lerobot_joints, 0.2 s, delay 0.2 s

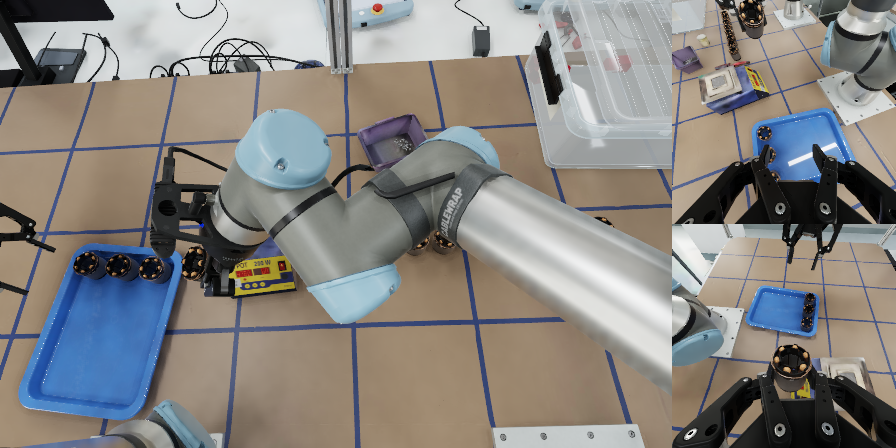R joints 127 -77 97 -129 -63 -54, 361 206 262, -5 53 -85, 100 9 0, 50. L joints -43 -91 -103 -104 78 159, 380 503 230, -17 -47 -87, -94 34 0, 70. Camera 179 -8 793, 41 4 -91, -3 -100 -6
{"right_j1.pos": 126.8, "right_j2.pos": -77.1, "right_j3.pos": 97.4, "right_j4.pos": -128.6, "right_j5.pos": -63.4, "right_j6.pos": -54.3, "right_grip.pos": 57, "left_j1.pos": -43.2, "left_j2.pos": -91.1, "left_j3.pos": -102.9, "left_j4.pos": -103.6, "left_j5.pos": 78.2, "left_j6.pos": 158.9, "left_grip.pos": 79}

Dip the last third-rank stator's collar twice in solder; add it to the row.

{"right_j1.pos": 129.7, "right_j2.pos": -70.9, "right_j3.pos": 91.8, "right_j4.pos": -129.6, "right_j5.pos": -79.7, "right_j6.pos": -71.3, "right_grip.pos": 12, "left_j1.pos": -43.2, "left_j2.pos": -91.1, "left_j3.pos": -102.9, "left_j4.pos": -103.6, "left_j5.pos": 78.1, "left_j6.pos": 158.9, "left_grip.pos": 80}
